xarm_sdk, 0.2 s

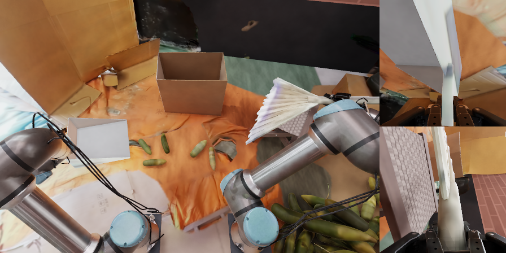R 581 -649 332, 71 66 -23, 24 9 97, 40. L 501 690 202, 76 -16 -62, 5 98 -19, 19. Camera -105 2 1239, 51 1 -86, -1 -100 -2
right.set_servo_cartesian([581.1, -649.2, 331.7, 103.6, -5.3, 131.8])
right.set_gripper_position(389)
left.set_servo_cartesian([500.5, 689.9, 201.7, -162.7, 49.2, -169.6])
left.set_gripper_position(186)

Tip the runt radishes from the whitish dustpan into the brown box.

right.set_servo_cartesian([574.2, -630.5, 345.1, 105.6, -3.8, 132.6])
right.set_gripper_position(0)
left.set_servo_cartesian([480.6, 683.0, 209.6, -162.8, 49.7, -168.4])
left.set_gripper_position(2)
